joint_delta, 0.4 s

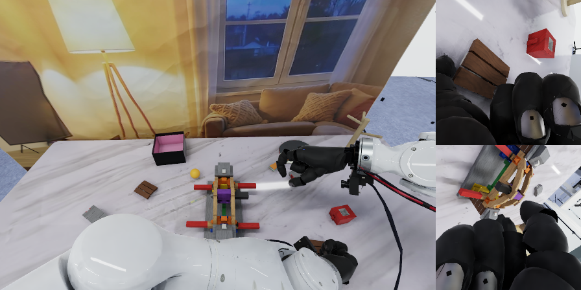R joints 0 -22 -27 -93 26 -30 12, 442 -175 235, -37 66 -65, -93 -26 26, 20, tips -53 -115 189, -42 -143 198, -50 -116 104, -25 -109 113, -14 -106 107. L joints 34 -106 26 -61 98 -8 -13, 339 -298 29, 66 -9 -75, -13 -99 0, 70, tips -44 95 214, -28 178 219, -23 116 122, -2 109 119, 11 106 112. Camera 164 -9 619, 72 1 -69, 0 -100 -2

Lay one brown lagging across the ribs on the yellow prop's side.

R500500500500500500500502t500500500i500501500m500500500l500500500 L517505482506527490506453t503502500i503496500l500500500
